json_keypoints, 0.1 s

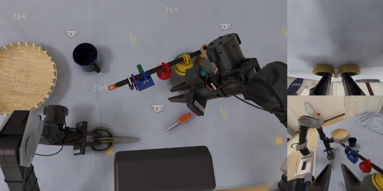R 325 -57 334, 6 72 -69, 92 -30 -24, 23. L 256 188 13, -7 -74 -67, 100 -9 -1, 20. Camera 168 32 1002, 23 -2 -97, -8 -100 0
{"right": {"points": [318.2, -143.5, 416.9, 305.2, -50.2, 339.6, 344.7, -63.1, 329.3]}, "left": {"points": [263.8, 276.1, 93.9, 275.6, 186.1, 12.9, 235.7, 189.6, 13.2]}}

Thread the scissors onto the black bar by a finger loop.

{"right": {"points": [318.2, -143.6, 416.9, 305.2, -50.3, 339.5, 344.9, -63.2, 329.3]}, "left": {"points": [263.7, 275.8, 94.0, 265.3, 186.7, 13.1, 245.4, 188.4, 13.2]}}
